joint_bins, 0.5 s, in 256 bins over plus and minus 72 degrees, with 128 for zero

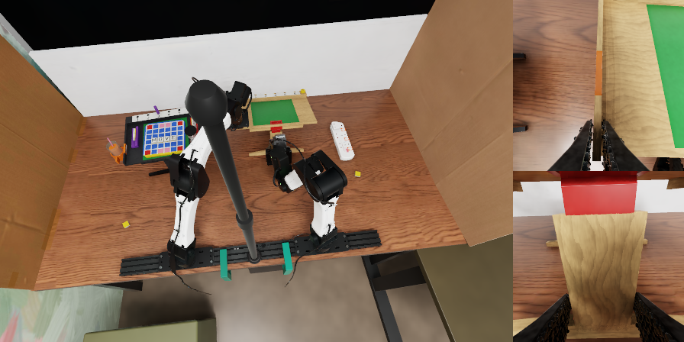R joints 24 105 32 52 25 9, 421 -140 89, 94 -4 -33, -4 -100 2, 50. L joints -31 125 128 -66 -13 -26, 470 22 208, 49 -1 -87, -2 -100 0, 6. Camera -194 -10 1011, 48 -3 -88, -10 -99 -2

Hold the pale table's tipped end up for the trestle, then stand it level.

127 127 129 126 127 127 100 128 127 127 129 128 128 0
